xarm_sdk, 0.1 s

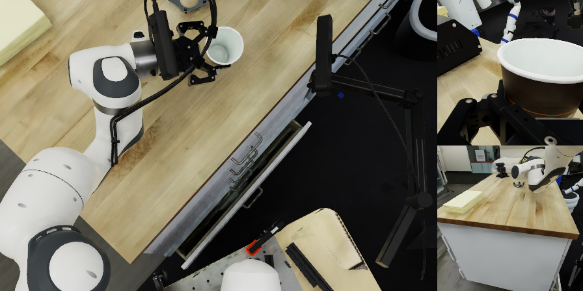R 554 -230 302, -17 -95 -25, -93 24 -27, 74. Camera 139 -9 1207, 23 -11 -97, -44 -90 0
arm.set_servo_cartesian([554.3, -229.9, 302.0, -132.6, -68.2, -149.5])
arm.set_gripper_position(718)

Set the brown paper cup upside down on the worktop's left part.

arm.set_servo_cartesian([553.0, -207.3, 305.1, -131.0, -66.6, -151.5])
arm.set_gripper_position(716)
